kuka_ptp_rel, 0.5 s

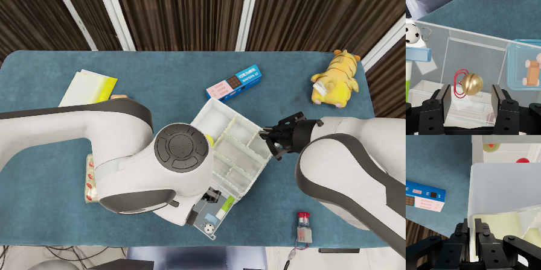R joints 45 -33 -43 -162 27 158 56, 432 -153 242, 34 54 -77, -85 53 1, 5. L joints 82 45 -119 -154 43 120 85, 286 20 193, -2 0 -100, 36 93 -1, 41. Camera 192 -17 845, 35 3 -94, 7 -100 -1

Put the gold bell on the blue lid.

R: GRIP(0.0)
L: PTP_REL {A1 -1.40, A2 -0.35, A3 2.68, A4 -0.66, A5 2.10, A6 1.75, A7 -1.14}
